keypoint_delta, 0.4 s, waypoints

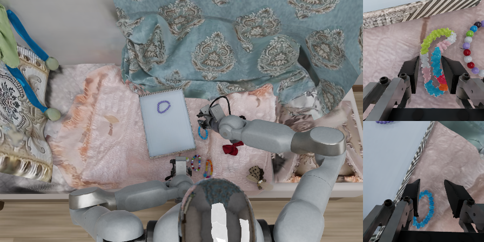R 79 1345 585, -34 81 47, 84 3 55, 36. L -20 1412 369, -1 86 50, 100 0 2, 33. Camera 1427, -1 92 39, 100 1 0

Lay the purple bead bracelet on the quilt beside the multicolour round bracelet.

R535508589480481496417478474 L498470504505499501495500500
